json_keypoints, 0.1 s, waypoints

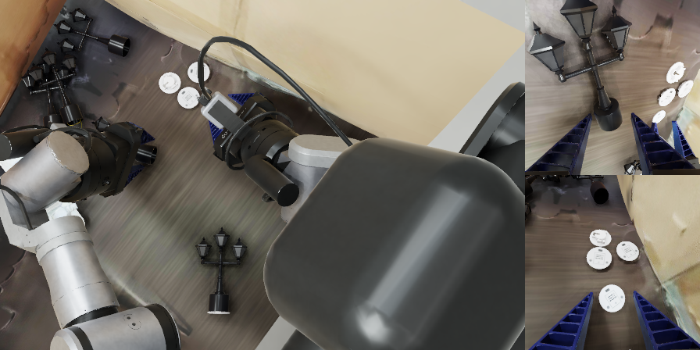R 379 -163 25, 76 -14 -64, -4 -99 17, 53. L 439 -22 29, -3 -44 -90, 19 -89 43, 53. Camera 138 43 1121, 10 -14 -98, -80 -60 0
{"right": {"points": [287.9, -146.4, 101.2, 380.3, -127.2, 18.6, 377.2, -199.1, 30.6]}, "left": {"points": [442.5, 30.5, 137.0, 445.9, -54.2, 44.7, 432.3, 10.0, 13.8]}}

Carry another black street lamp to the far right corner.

{"right": {"points": [288.2, -146.5, 101.6, 380.6, -127.2, 18.9, 377.3, -199.6, 31.1]}, "left": {"points": [443.7, 30.0, 138.2, 448.4, -55.6, 46.6, 434.6, 9.0, 14.8]}}
